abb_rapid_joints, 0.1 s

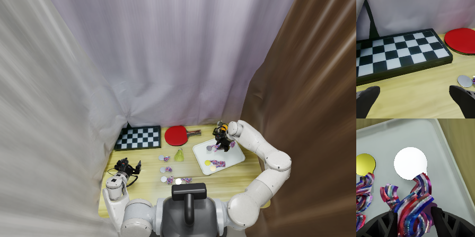R joints -1 -36 -23 -76 32 12 58, 458 -255 72, 1 33 -94, 100 -4 0, 33. L joints 116 -80 -124 -134 6 50 -51, 357 301 151, 79 -23 -57, -28 -96 0, 82. Camera -107 40 1319, 54 -2 -84, -6 -100 -1
T_ROB_R: MoveAbsJ [-0.9,-36.1,-22.7,-76.4,32.4,11.7,58.1], vmax, fine, tool0;
T_ROB_R: g_MoveTo 33.2;
T_ROB_L: MoveAbsJ [115.9,-80.4,-123.9,-134.2,5.6,49.9,-51.3], vmax, fine, tool0;
T_ROB_L: g_MoveTo 82.3;

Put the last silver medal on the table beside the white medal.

T_ROB_R: MoveAbsJ [-0.5,-33.4,-22.0,-91.8,34.6,23.3,50.8], vmax, fine, tool0;
T_ROB_R: g_MoveTo 0.0;
T_ROB_L: g_MoveTo 82.4;
